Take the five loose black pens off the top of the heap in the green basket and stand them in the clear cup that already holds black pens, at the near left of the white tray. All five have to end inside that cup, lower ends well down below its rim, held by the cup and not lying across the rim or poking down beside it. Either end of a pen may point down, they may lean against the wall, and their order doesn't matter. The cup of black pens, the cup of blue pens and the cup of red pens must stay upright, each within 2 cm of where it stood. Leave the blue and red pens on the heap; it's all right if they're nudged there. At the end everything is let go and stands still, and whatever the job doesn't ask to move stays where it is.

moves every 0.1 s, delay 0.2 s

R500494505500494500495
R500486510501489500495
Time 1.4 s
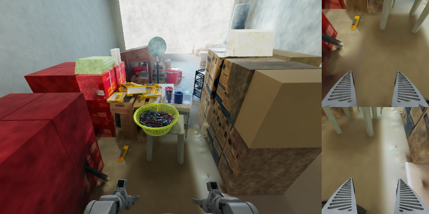C531 R559721344498588548600503500119e551613229 L448719348500587550600501500118e437613230 E500530

R501473520503480499492
R500465525503473499492
R504454529504466499492
R505446531505461499492
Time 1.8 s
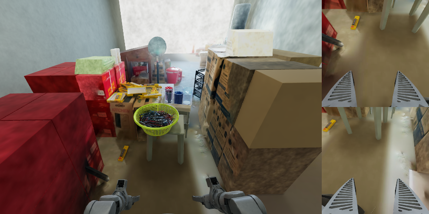C531 R557714349486587548598504521109e563613231 L448719348500587550600501500118e437613230 E500530

R506438531506459500492
R505435529506459500492
R505432522505460500492
R501428517505460501492
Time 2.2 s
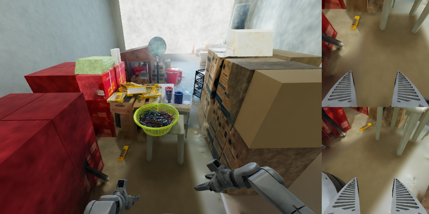C531 R554693357460583538572504569096e592607244 L448719348500587550600501500118e437613230 E500530

R499425511505464502492
R496425505504467503492
R493435497503475502492e520467533
R492442495503482502492e522466522
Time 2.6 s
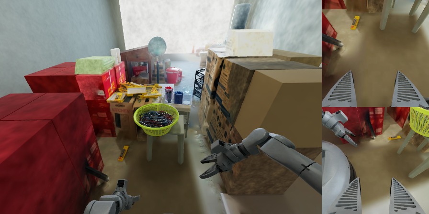C531 R552667359442581514526503596082e607594262 L448719348500587550600501500118e437613230 E500530

R498458495503489500492
R499470497502494500492
R497486496500497500492
R499495498500499500492e505493500
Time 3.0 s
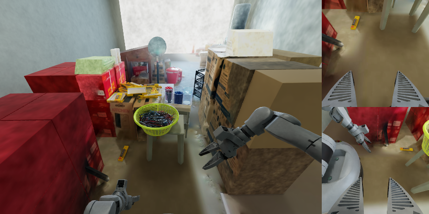C531 R549647356439579502504500600069e614584271 L448719348500587550600501500118e437613230 E500530

R499498499500500500492
R501499501500500500492
R500499501500500500492
R499500500500500500492
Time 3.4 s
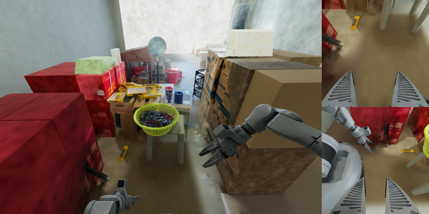C531 R549645356439579501502500600055e615582271 L448719348500587550600501500118e437613230 E500530

R499500499500500500492
R499500499500500500492
R499500500500500500492
R499500500500500501492
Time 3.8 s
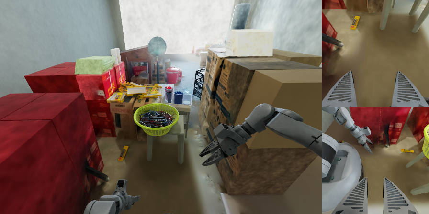C531 R549645356439579501502500600042e615582271 L448719348500587550600501500118e437613230 E500530

R499501500500500501492
R499501500500500500492
R499500500500500500492
R499500500500500500492
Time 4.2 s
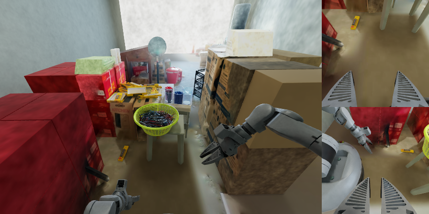C531 R549645356439579501502500600028e615582271 L448719348500587550600501500118e437613230 E500530

R500500500500500500492
R500500500500500500492
R499500500500500500494
hold
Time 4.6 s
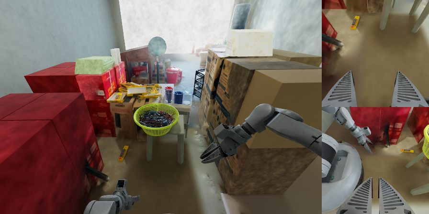C531 R549645356439579501502500600015e615582271 L448719348500587550600501500118e437613230 E500530

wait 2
B505501500
B510502500
B515503500
B519504500
B521505500
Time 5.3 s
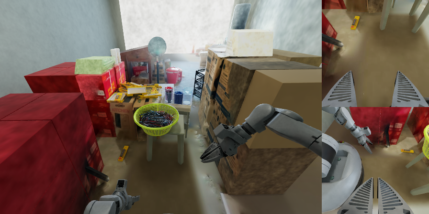C531 R548645356439579501502500600011e615582271 L448719349500587550600501500118e437613231 E500530

B521505500
B522505500
B522505499
B522505500
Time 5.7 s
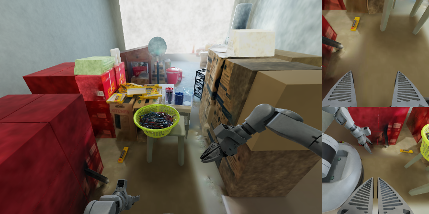C530 R549641358439579501502500600011e616577273 L449715350500587550600501500118e438609232 E500530

B522505500
B522506500
B521506500
B521506500
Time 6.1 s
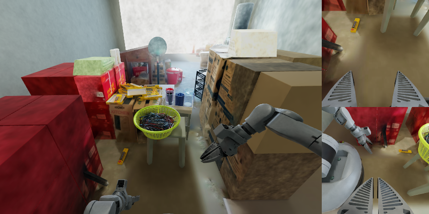C531 R549642357439579501502500600011e615579272 L448717350500587550600501499118e437611232 E500530

B521505500
B522505500
B522505500
B522505500
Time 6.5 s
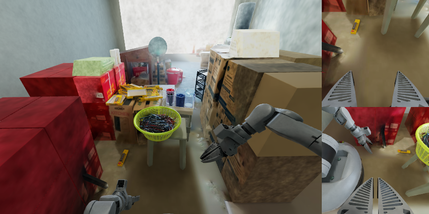C530 R550641359439579501502500600011e617578274 L449716351500587550600501500118e438610233 E500530

B522506500
B522506500
B522506500
B522505500
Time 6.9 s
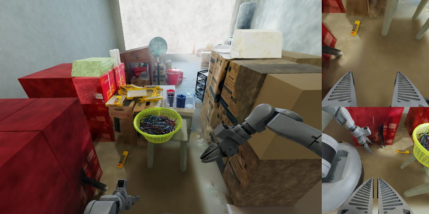C531 R549642358439579501501500600011e617579274 L448717350499587550600501500118e439611232 E500530

B522505500
B522505500
B522505500
B522505500
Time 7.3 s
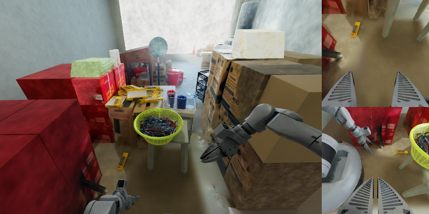C531 R550644358439579501501500600011e618581274 L449719350499587550600501501118e440612232 E500530

B522506500
B521506500
B521506500
B521505500
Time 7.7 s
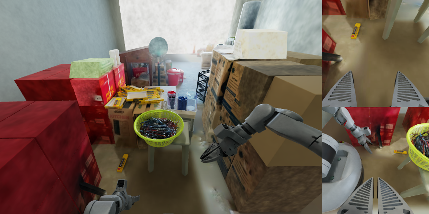C532 R552649359439579501501500600011e620585275 L452723350499587550600501501118e442617232 E500530

B522505500
B522505500
B522505500
B522506500
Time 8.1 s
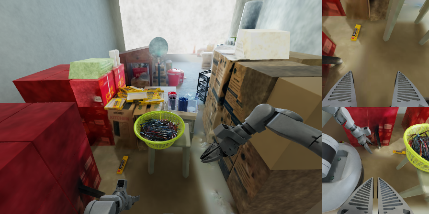C531 R550636357439579501501500600011e617573273 L449711349499587550600501500118e439605231 E500530

B522506500
B522506500
B522505500
B522505500
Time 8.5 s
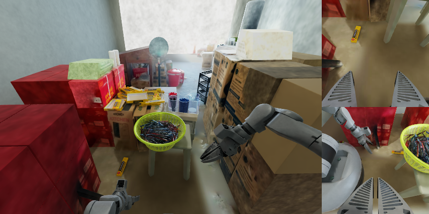C531 R553640359439579501501500600011e621577275 L452715350499587550600501501118e443609232 E500530

B522505500
B522505500
B522506500
B522506500
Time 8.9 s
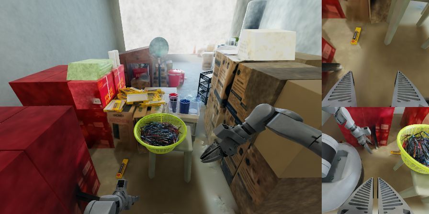C530 R549642361439579501502500600011e616579276 L448717353500587550600501500118e437611235 E500530

B521506500
B521505500
B521505500
B522505500
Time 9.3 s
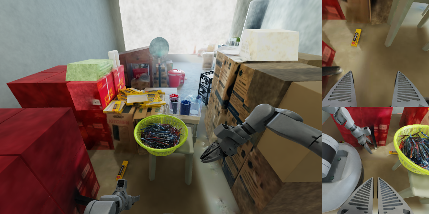C531 R551643357439579501502500600011e618580273 L450718349500587550600501500118e440612231 E500530

B522505500
B522505500
B522506500
B522506500
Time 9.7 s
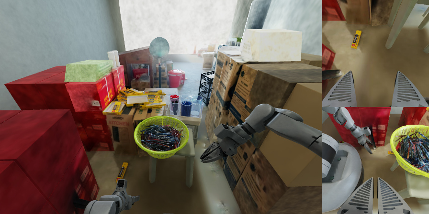C531 R551644355439579501502500600011e618581270 L450718348500587550600501499118e439612230 E500530

B522506500
B522505500
B522505500
B522505500
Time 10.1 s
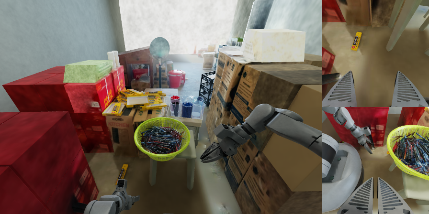C531 R549641358439579501502500600011e616578273 L448716350500587550600501500118e438610232 E500530

B522505500
B522506500
B521506500
B521506500
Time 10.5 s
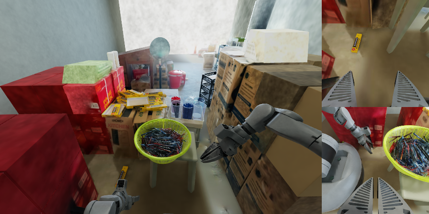C531 R548644358439579501501500600011e615580274 L447718350499587550600501500118e437612232 E500530

B521505500
B522505500
B522505500
B522505500
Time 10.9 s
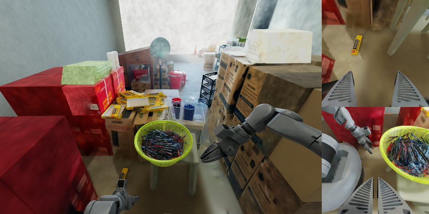C531 R554644358439579502502500600011e620580273 L453718351500587550600501499118e441612233 E500530

B522505500
B522506500
B522506500
B522506500
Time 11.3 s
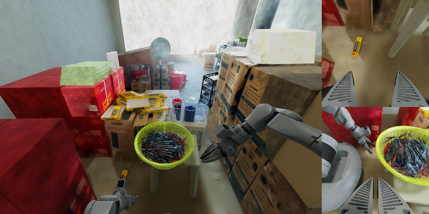C531 R551642360439579501502500600011e618579275 L450717352500587550600501500118e439611234 E500530

B522505500
B522505500
B522505500
B522505500
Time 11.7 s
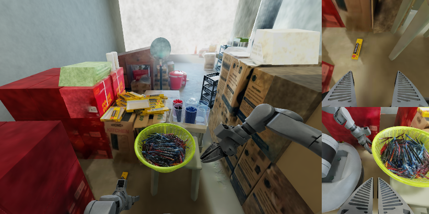C531 R549644356439579500500500600011e617581273 L448718347499587550600501501118e439612229 E500530

B522506500
B521506500
B521506499
B521505500
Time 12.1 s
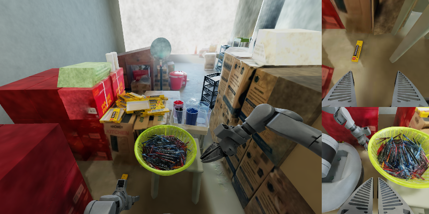C531 R548642356439579502502500600011e614579271 L447716349500587550600501499118e436610231 E500530

B522505500
B522505500
B522505500
B522506500
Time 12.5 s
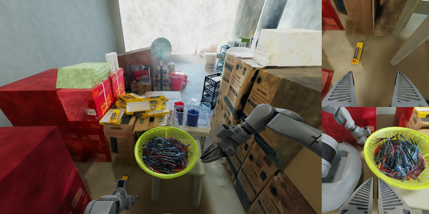C531 R550645356439579501501500600011e617582272 L449720349500587550600501500118e439613231 E500530

B522506500
B522506500
B522505500
B522505500
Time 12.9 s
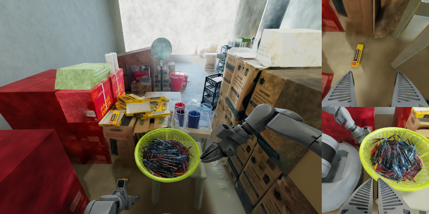C531 R550641352439579501501500600011e618578268 L449715344499587550600501500118e440609226 E500530

B522505500
B522505500
B522505500
B521506500
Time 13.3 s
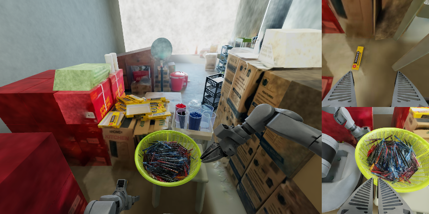C531 R548642357439579501502500600011e615579272 L447716349500587550600501500118e436610231 E500530

B521506500
B521506500
B522505500
B522505500
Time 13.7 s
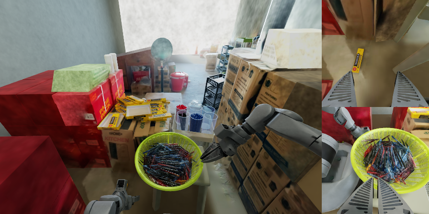C531 R546644357439579501501500600011e614580273 L445718349499587550600501501118e436612231 E500530

B522505500
B522505500
B522505500
B522505500
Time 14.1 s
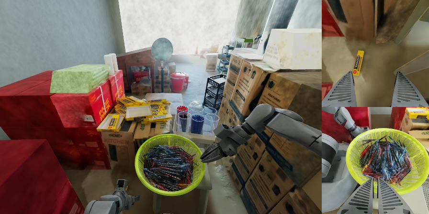C530 R554640360439579501502500600011e621576275 L453714353500587550600501500118e442608235 E500530

B522506500
B522506500
B522506500
B522506500
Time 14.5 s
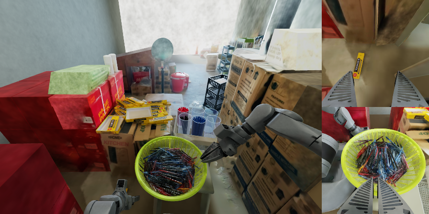C531 R551642353439579501502500600011e618579269 L450717346500587550600501500118e439610228 E500530

B522505500
B521505500
B521505500
B521505500
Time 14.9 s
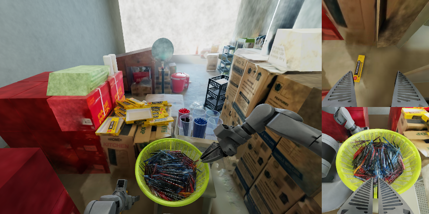C530 R549640358439579501502500600011e616577273 L448715351500587550600501499118e437608233 E500530

B522505500
B517505500
B512504500
B508503500
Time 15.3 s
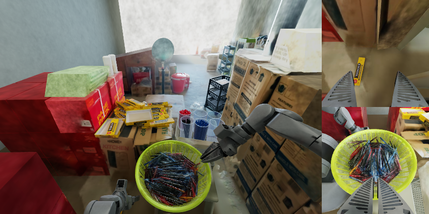C530 R548641358439579501501500600011e616577274 L447715350499587550600501501118e438609231 E500530

hold
hold
hold
hold
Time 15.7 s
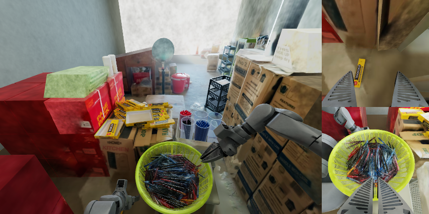C531 R551640351439579501501500600011e619577267 L450715343499587550600501501118e441609225 E500530

hold
R492503494500502500500
R483506488
R471512476499504499500
R463515471499506498500e511495482
R458521465498507498500e509498481
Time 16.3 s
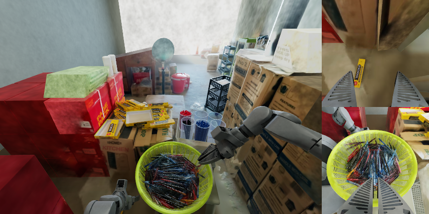C531 R546642349439579503503499600011e620578264 L450715343499587550600501501118e441609225 E500530

R462526465499508497500
R465531469498509497500
R468536470497510497500
R480530481498508498500
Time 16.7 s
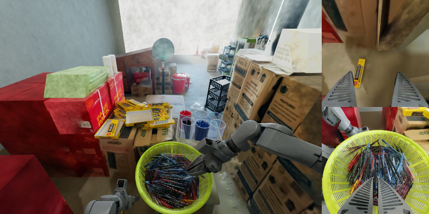C531 R530650338442581510514498599011e621579258 L450715343499587550600501501118e441609225 E500530

R491523489499506499500
R498513496499503499500
R499506496
R500502499
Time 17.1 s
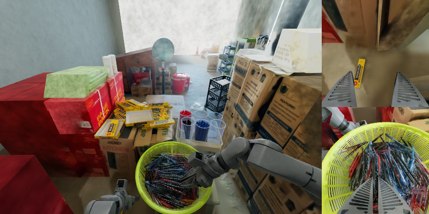C531 R524660332445583514525500597011e617586254 L450715343499587550600501501118e441609225 E500530

hold
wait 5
R501506500
R500511500501502500500
R498511500
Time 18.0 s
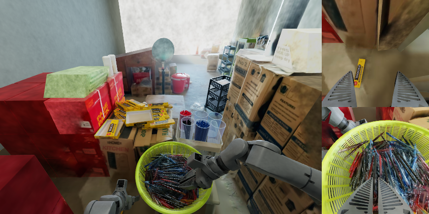C531 R524661332446583513525501597011e617586253 L450715343499587550600501501118e441609225 E500530

R498509498
R499506500
R498505499
R498503500
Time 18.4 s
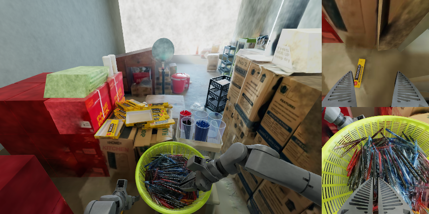C531 R524665332446583515527500596011e616587252 L450715343499587550600501501118e441609225 E500530

R498502500
R499502500
R499502500
R499502500500500500495
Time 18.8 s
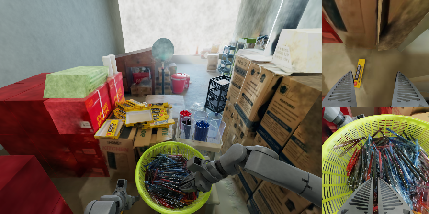C531 R524666332446583515527500596010e616588251 L450715343499587550600501501118e441609225 E500530

R499502499500500500495
R500499499500500500495
R501499499500500500495
R500499499500500500495
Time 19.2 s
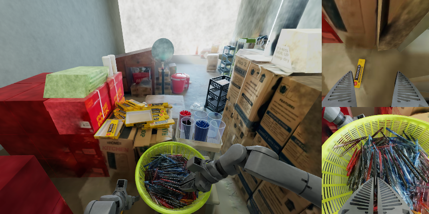C531 R523666332446583515526500596007e616588252 L450715343499587550600501501118e441609225 E500530

R500488500500500500508
R500476500
R501464505
R501459507
R501472506
R500489503
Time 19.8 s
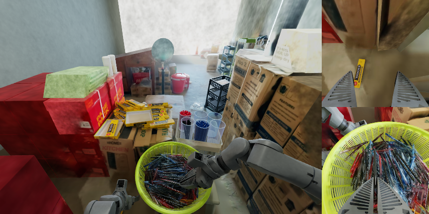C531 R524657332446583514526500596007e617586254 L450715343499587550600501501118e441609225 E500530

R500497500
R500497500
R500497500
R499497500
R499498500
hold
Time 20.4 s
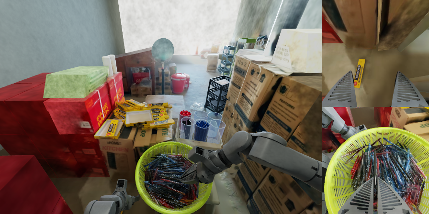C531 R524652333447583515527500596007e618584256 L450715343499587550600501501118e441609225 E500530

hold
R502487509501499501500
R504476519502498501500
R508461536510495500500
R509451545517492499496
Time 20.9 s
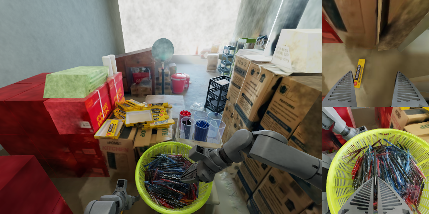C531 R525650334446583514526500597005e618583257 L450715343499587550600501501118e441609225 E500530

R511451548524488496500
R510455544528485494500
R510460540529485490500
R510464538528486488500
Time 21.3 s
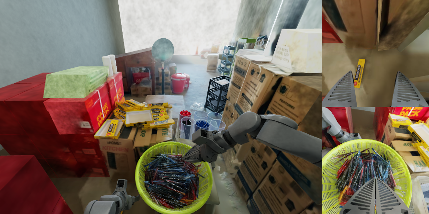C531 R528633350446580527513476596000e622576261 L450715343499587550600501501118e441609225 E500530

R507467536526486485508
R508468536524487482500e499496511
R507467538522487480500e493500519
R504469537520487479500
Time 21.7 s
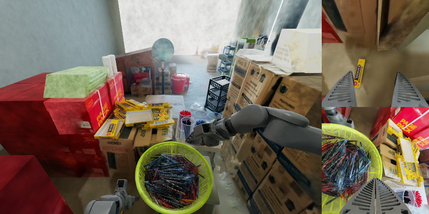C531 R533619366454575547487442580000e626570262 L450715343499587550600501501118e441609225 E500530

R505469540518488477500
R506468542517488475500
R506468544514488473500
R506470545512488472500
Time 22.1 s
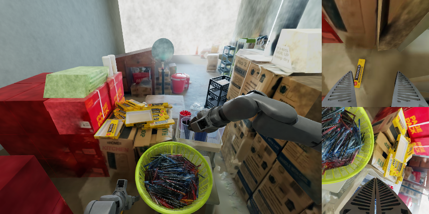C531 R537610381469574560455433559000e622569271 L450715343499587550600501501118e441609225 E500530

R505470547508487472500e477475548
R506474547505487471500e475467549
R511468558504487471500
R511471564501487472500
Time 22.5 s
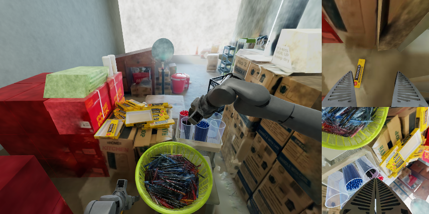C531 R542603397488575565423452542000e613563288 L450715343499587550600501501118e441609225 E500530

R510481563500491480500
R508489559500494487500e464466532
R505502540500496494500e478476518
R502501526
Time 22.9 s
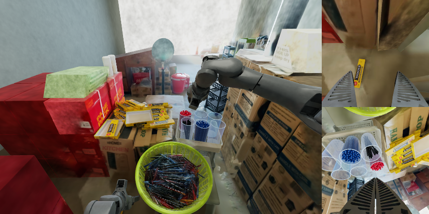C531 R547597420504576564407480530000e599551304 L450715343499587550600501501118e441609225 E500530

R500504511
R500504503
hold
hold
